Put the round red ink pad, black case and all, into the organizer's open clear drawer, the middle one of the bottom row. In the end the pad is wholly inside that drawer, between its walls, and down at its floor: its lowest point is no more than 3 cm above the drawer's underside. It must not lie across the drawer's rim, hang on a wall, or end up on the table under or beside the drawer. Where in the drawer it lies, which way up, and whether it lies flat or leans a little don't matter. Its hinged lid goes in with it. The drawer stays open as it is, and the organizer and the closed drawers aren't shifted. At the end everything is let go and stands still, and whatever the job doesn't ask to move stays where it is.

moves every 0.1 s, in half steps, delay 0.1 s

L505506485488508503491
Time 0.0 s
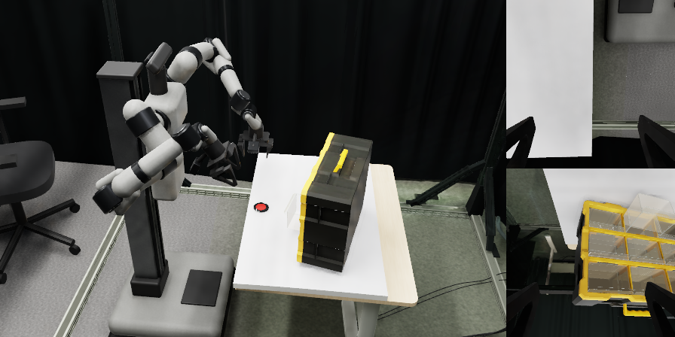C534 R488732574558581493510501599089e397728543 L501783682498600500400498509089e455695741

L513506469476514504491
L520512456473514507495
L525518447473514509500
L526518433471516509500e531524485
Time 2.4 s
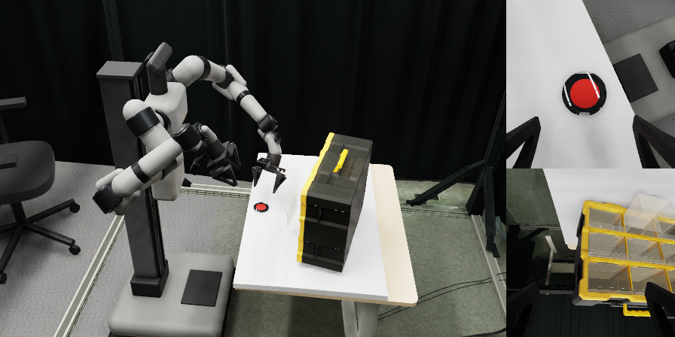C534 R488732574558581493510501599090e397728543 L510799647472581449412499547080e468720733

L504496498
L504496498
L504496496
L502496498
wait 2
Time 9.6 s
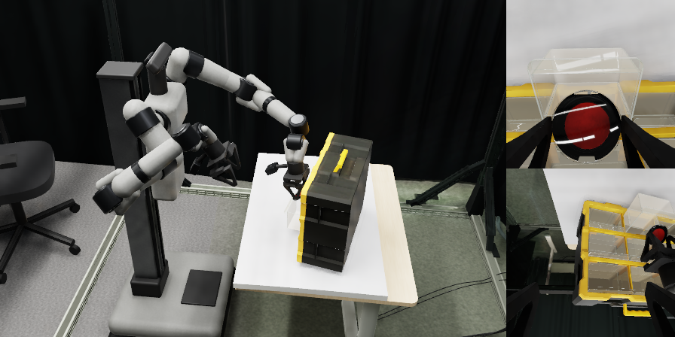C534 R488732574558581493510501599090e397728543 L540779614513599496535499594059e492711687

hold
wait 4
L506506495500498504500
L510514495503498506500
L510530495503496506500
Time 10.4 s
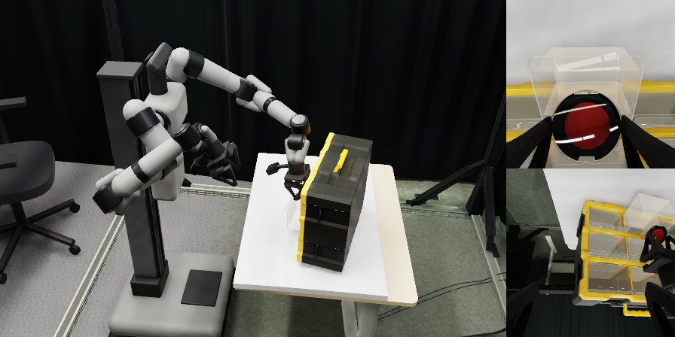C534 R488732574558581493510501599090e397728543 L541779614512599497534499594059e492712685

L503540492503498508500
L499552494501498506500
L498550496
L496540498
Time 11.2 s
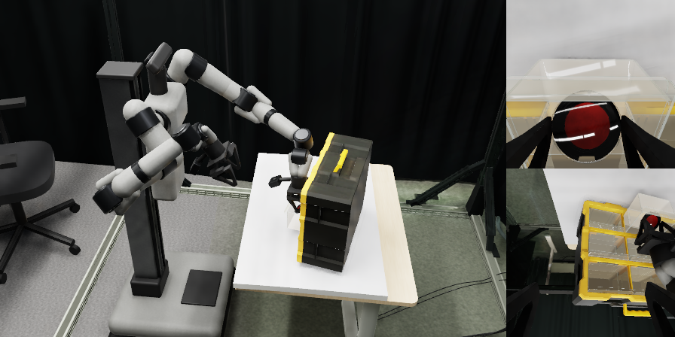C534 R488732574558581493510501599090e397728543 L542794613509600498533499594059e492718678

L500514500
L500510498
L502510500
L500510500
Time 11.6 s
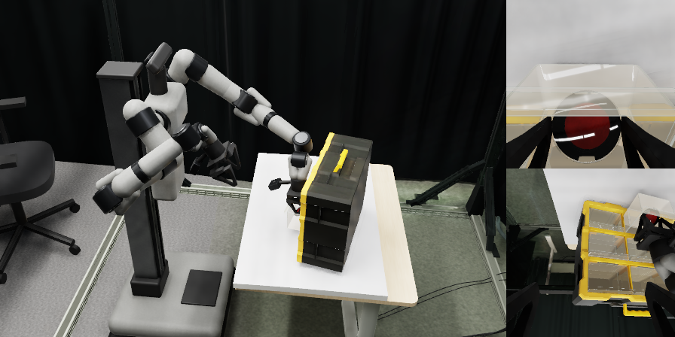C534 R488732574558581493510501599090e397728543 L542796613509600498532499595059e491720678

L500512500
L500512500
L498508500
hold
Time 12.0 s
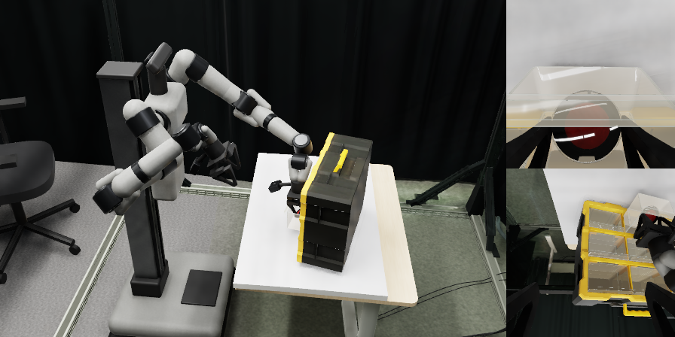C534 R488732574558581493510501599090e397728543 L542798613509600498532499595059e491721677

hold
hold
hold
L500500500500500500514
L500500500500500500510
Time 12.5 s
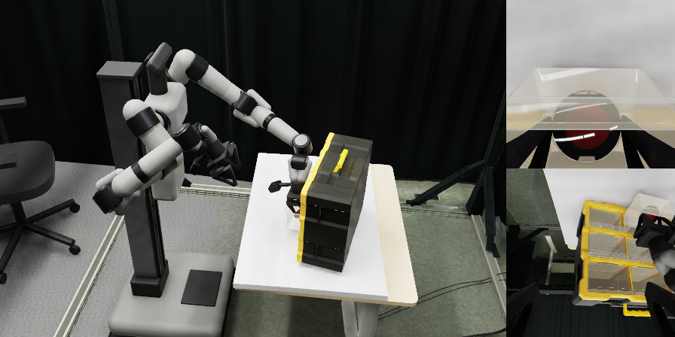C534 R488732574558581493510501599090e397728543 L542798613509600498532499595062e491721677

L500500500500500500506
hold
hold
hold
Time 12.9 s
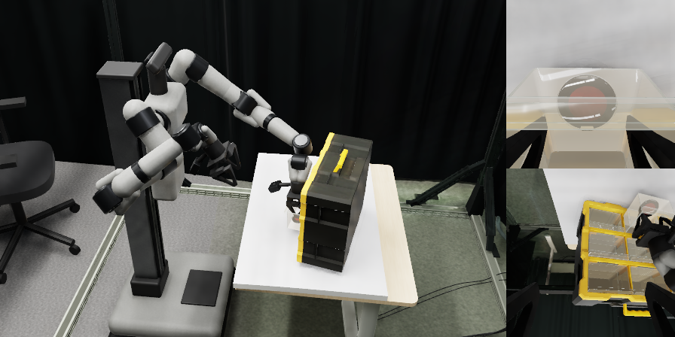C534 R488732574558581493510501599090e397728543 L542798613509600498532499595068e491720677

L504486498
L508472497
L508446497
L506422499
L497418508504502498521
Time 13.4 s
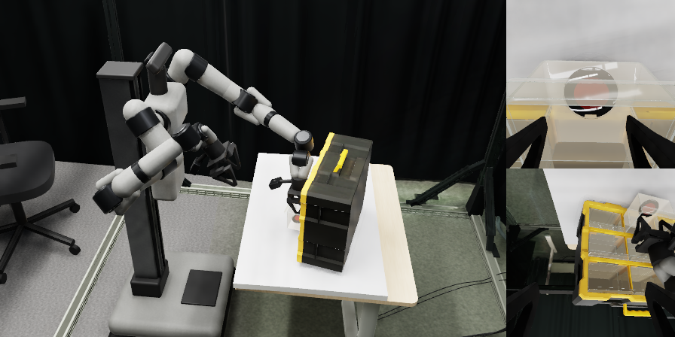C534 R488732574558581493510501599090e397728543 L542792612507600496532501595068e492718678

L490422517504500496521
L482444522504498498513
L478460526
L490482521
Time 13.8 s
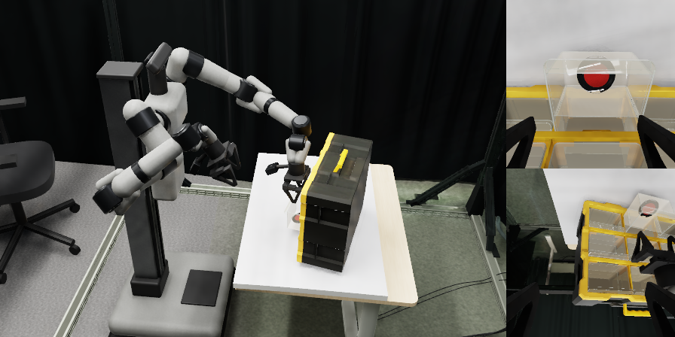C534 R488732574558581493510501599090e397728543 L538778612508600496533501594089e492711684

L499494514
L503500508
L502500504
L503500506
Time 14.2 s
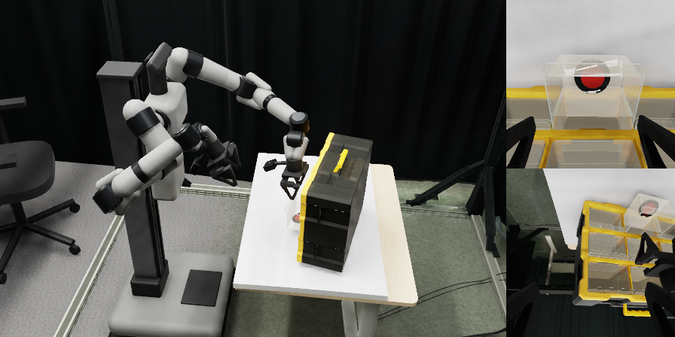C534 R488732574558581493510501599090e397728543 L537776613508600496533501594089e492709687

L502500504
hold
hold
hold
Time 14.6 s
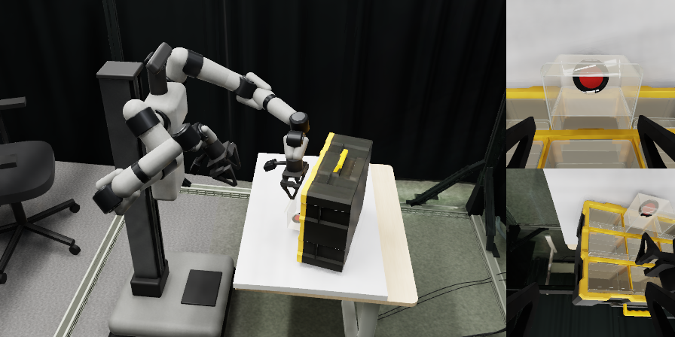C534 R488732574558581493510501599090e397728543 L538776614508600497533500594089e492709687

hold
hold
hold
hold
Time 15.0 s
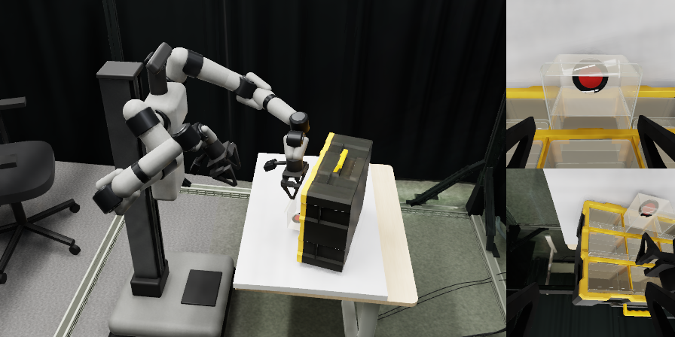C534 R488732574558581493510501599090e397728543 L538776614509600497533500594089e492709687

hold
hold
hold
hold
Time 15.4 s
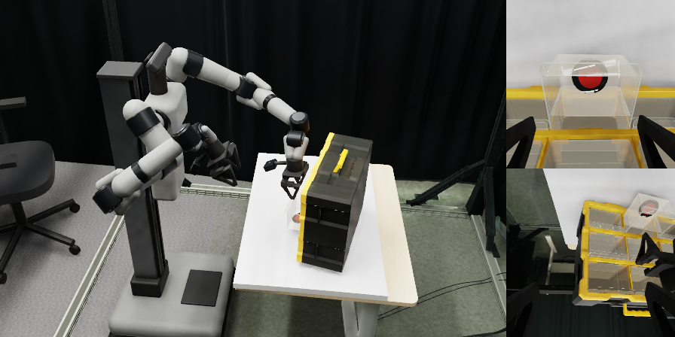C534 R488732574558581493510501599090e397728543 L538776614509600497533500595089e492709687

hold
hold
hold
hold
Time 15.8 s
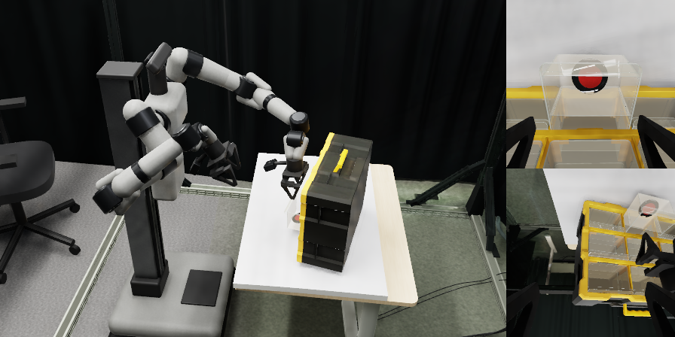C534 R488732574558581493510501599090e397728543 L538776614509600497533500595089e492709687

done
